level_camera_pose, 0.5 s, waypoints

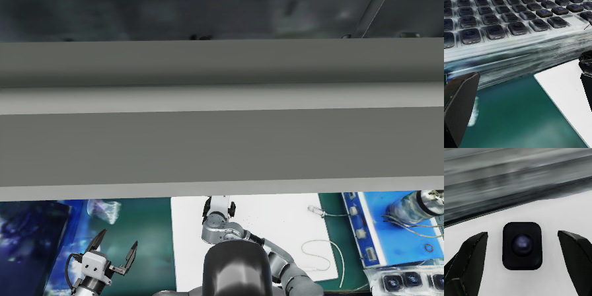R 19 1007 248, 15 75 65, 98 0 -21, 58. L -241 855 114, 34 25 91, 94 -1 -35, 82. Camera 1050, 2 92 39, 100 -2 0
R505752312515575565598500479058 L440714279534525591594499465082

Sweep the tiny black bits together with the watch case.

R505758311515575564598499478036
